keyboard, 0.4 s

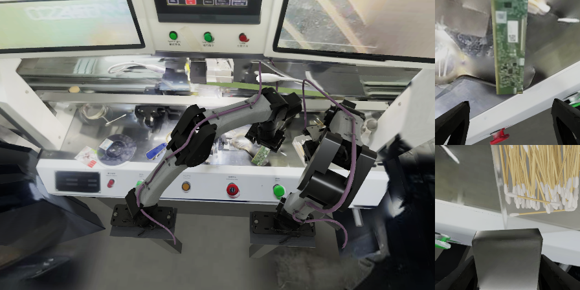R 327 771 371, -1 100 0, 98 1 20, 47. L 158 774 427, 5 100 1, 84 -4 -55, 66. Camera 857, -1 87 49, 100 1 0

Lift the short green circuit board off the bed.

R> a1 f1 s1 x11 L> d6 f11 w3 x1
